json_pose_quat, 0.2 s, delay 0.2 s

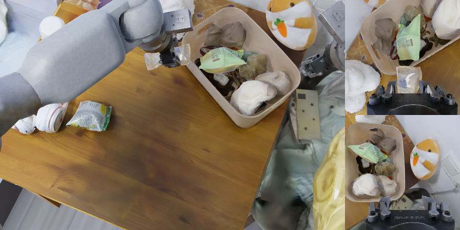R 620 -301 293, 42 4 -91, 59 -77 24, 64. L 674 -2 176, 25 -26 -93, -96 -18 -21, 43. Camera 148 -17 1156, 35 2 -94, 5 -100 0
{"right": {"position": [0.620, -0.301, 0.293], "rotation": [0.054, 0.918, 0.333, 0.210], "gripper": 0.064}, "left": {"position": [0.674, -0.002, 0.176], "rotation": [0.017, 0.744, -0.641, 0.185], "gripper": 0.043}}

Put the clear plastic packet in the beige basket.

{"left": {"position": [0.677, -0.057, 0.199], "rotation": [0.051, 0.786, -0.567, 0.238], "gripper": 0.000}}
